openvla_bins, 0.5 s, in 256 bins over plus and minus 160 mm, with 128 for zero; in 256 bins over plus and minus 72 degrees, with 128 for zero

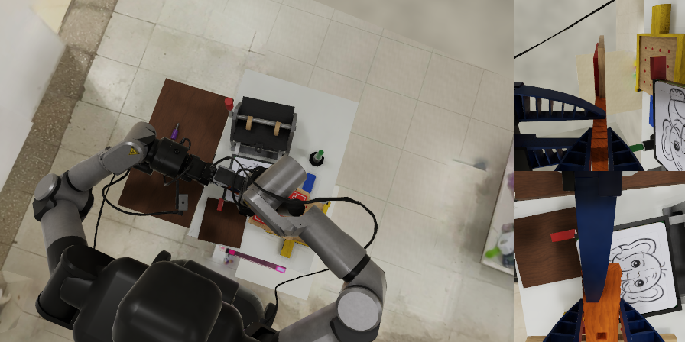R -24 56 1070, -23 7 97, 39 -91 15, 29. L -53 47 1072, 88 43 19, -24 6 97, 12. Camera 1245, 0 -18 -98

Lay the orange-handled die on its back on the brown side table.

128 128 128 128 128 128 0 128 128 128 128 128 129 101
